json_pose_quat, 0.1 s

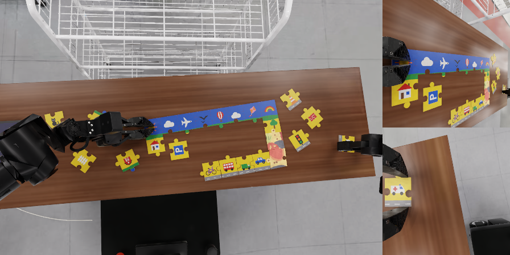R 311 -609 54, 0 -2 -100, 17 99 -2, 52. L 411 4 58, 8 -78 -63, -99 -10 -1, 6. Camera 301 -30 929, 12 -10 -99, -7 -99 9
{"right": {"position": [0.311, -0.609, 0.054], "rotation": [0.002, 0.085, 0.996, -0.009], "gripper": 0.052}, "left": {"position": [0.411, 0.004, 0.058], "rotation": [0.287, 0.668, -0.606, 0.323], "gripper": 0.006}}

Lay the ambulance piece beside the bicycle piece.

{"right": {"position": [0.311, -0.609, 0.060], "gripper": 0.043}, "left": {"position": [0.409, 0.008, 0.052], "rotation": [0.284, 0.673, -0.606, 0.315], "gripper": 0.005}}
